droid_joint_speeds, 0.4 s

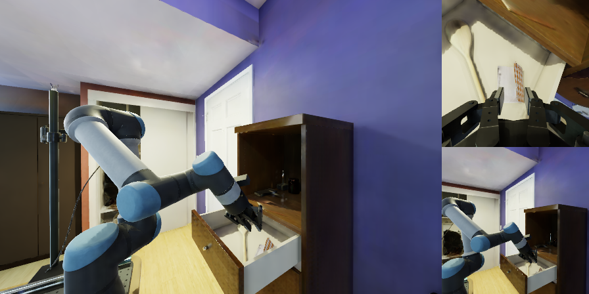R joints -235 -104 135 -144 -59 -82, 449 -183 228, 61 2 -79, 44 -84 32, 30. Camera 120 -539 497, 50 87 0, 87 -50 0

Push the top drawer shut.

[-0.23, -0.26, -0.24, 1.25, -0.13, 0.23, 0.65]
